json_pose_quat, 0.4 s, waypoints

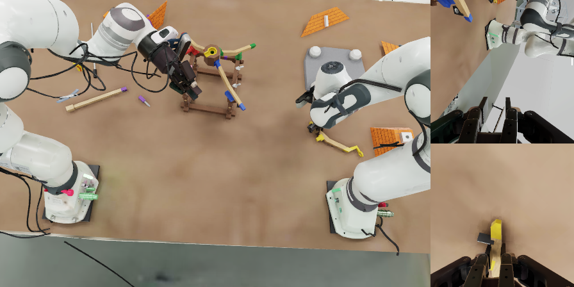R 265 -421 16, -20 -17 -96, 70 -72 -2, 16. L 234 69 321, -66 -71 -23, 7 -36 93, 31. Camera -262 -6 1205, 35 0 -94, 5 -100 2
{"right": {"position": [0.265, -0.421, 0.016], "rotation": [0.042, 0.918, 0.374, -0.127], "gripper": 0.016}, "left": {"position": [0.234, 0.069, 0.321], "rotation": [0.537, 0.764, -0.174, -0.312], "gripper": 0.031}}

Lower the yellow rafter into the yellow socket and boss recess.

{"right": {"position": [0.265, -0.422, 0.079], "gripper": 0.000}, "left": {"rotation": [0.537, 0.764, -0.174, -0.313]}}
